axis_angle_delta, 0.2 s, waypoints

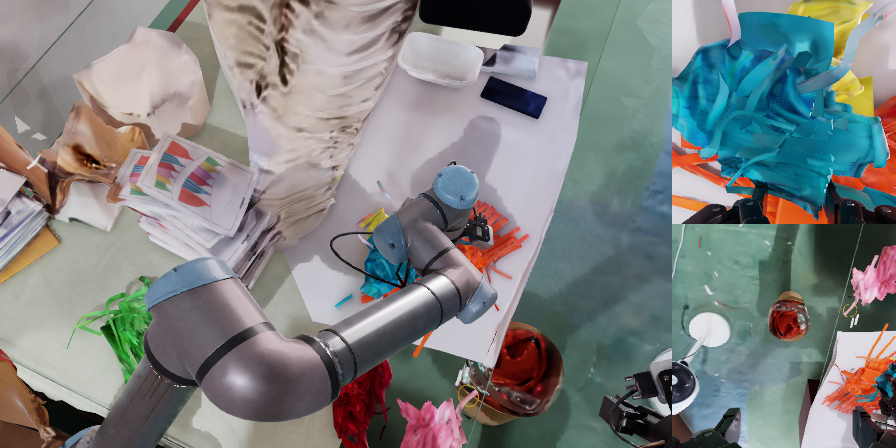R 373 -344 425, 50 -2 -87, 1 100 -1, 88. L 677 -31 52, 0 0 -100, 96 -27 0, 47. Camera 87 -8 1255, 45 14 -88, 30 -95 0

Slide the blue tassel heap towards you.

left position: 0.1 0.0 0.1; rotation: 0.14 0.28 0.95 0.4; gripper: 4.8
